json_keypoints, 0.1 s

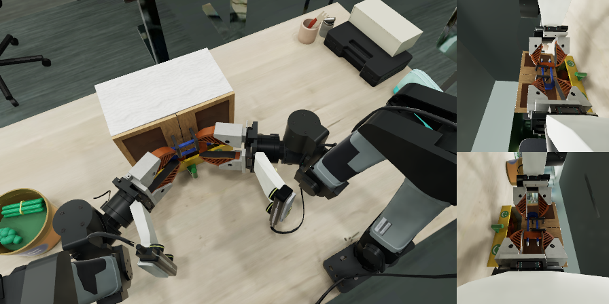R 341 -29 142, 54 84 -5, 9 0 100, 54. L 347 48 142, 47 -88 -4, -9 0 -100, 36. Camera 66 58 659, 41 -21 -89, -46 -89 0
{"right": {"points": [276.8, -130.4, 147.8, 338.1, -29.3, 105.6, 344.4, -29.3, 178.9]}, "left": {"points": [290.7, 154.1, 147.0, 344.2, 48.0, 114.4, 349.1, 48.1, 169.9]}}

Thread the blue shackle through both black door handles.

{"right": {"points": [281.0, -130.2, 142.6, 344.9, -31.0, 106.2, 351.0, -30.8, 164.4]}, "left": {"points": [295.7, 152.6, 141.8, 351.3, 47.7, 114.7, 355.6, 47.5, 155.4]}}
